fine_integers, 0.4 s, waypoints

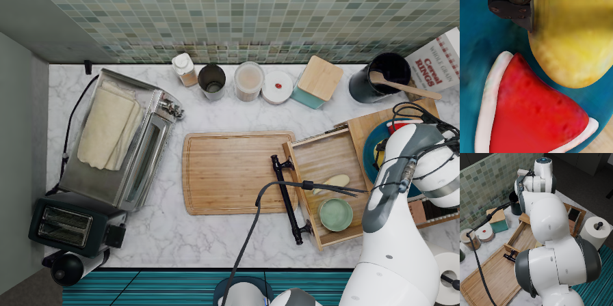R 524 -434 196, 1 1 -100, 46 89 1, 77. Camera 496 34 1071, 4 1 -100, 0 -100 -1
52398,-43381,19605,7486,30399,127,7718

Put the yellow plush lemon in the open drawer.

51525,-28421,19900,4840,31068,35,3677
